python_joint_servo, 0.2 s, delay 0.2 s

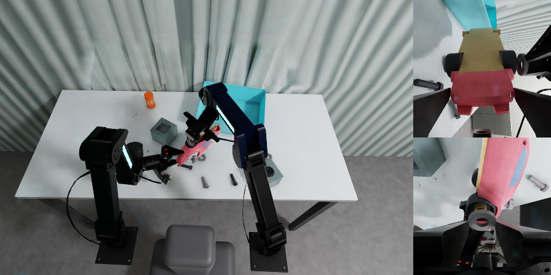R joints 25 140 128 -85 -34 -125, 369 25 188, -32 47 -82, -57 -79 -23, 37. L joints -4 122 28 65 60 124, 328 81 120, 38 -89 -24, -4 -28 96, 91. Camera -142 -32 1003, 54 0 -84, 4 -100 2
right.servo_j([0.436, 2.444, 2.242, -1.475, -0.598, -2.180])
right.gripper.move(0.037)
left.servo_j([-0.064, 2.130, 0.482, 1.140, 1.043, 2.170])
left.gripper.move(0.091)

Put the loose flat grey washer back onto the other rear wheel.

right.servo_j([0.441, 2.451, 2.228, -1.446, -0.598, -2.174])
right.gripper.move(0.000)
left.gripper.move(0.053)
